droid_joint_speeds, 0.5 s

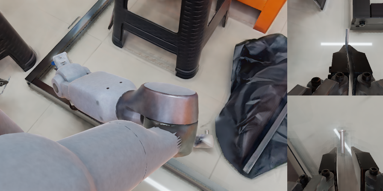R joints -15 86 -83 70 72 -26 21, 323 190 29, 20 42 -89, 91 -42 0, 17. L joints 94 -18 19 -112 -70 -17 -39, 177 349 101, 52 6 -85, 11 -99 0, 3. Camera 83 -309 951, 35 27 -89, 61 -79 0

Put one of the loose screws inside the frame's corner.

[0.07, -0.12, 0.05, 0.27, 0.06, -0.09, 0.12, 0.82, 0.00, 0.00, 0.00, 0.00, 0.00, 0.00, 0.00, 1.00]
